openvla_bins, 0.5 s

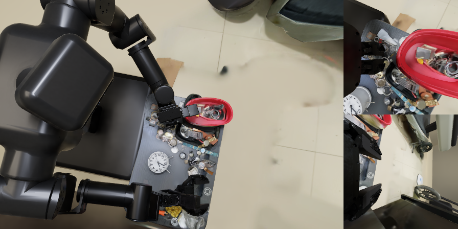R 163 332 1062, 82 10 57, -3 99 -13, 82. L -8 31 1259, 1 13 99, 26 96 -13, 12. Camera 1277, -1 -14 -99

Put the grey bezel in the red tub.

128 128 128 128 128 128 255 128 129 134 128 128 127 41
